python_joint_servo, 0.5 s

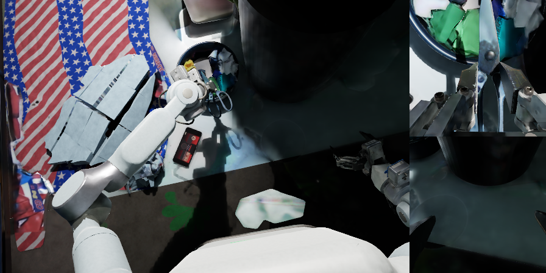R joints -122 50 43 114 32 -3 -6, 287 -339 211, 77 19 -61, 25 -97 1, 101. L joints 18 -61 39 -81 -120 16 -54, 562 43 180, 38 -21 -90, 24 -92 32, 23. Camera 160 5 1157, 24 9 -97, -18 -97 -14
right.servo_j([-2.127, 0.873, 0.746, 1.981, 0.552, -0.045, -0.108])
right.gripper.move(0.101)
left.servo_j([0.311, -1.073, 0.683, -1.413, -2.089, 0.286, -0.946])
left.gripper.move(0.023)

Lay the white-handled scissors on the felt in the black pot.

left.servo_j([0.127, -1.042, 0.881, -1.203, -1.637, 0.622, -0.311])
left.gripper.move(0.000)
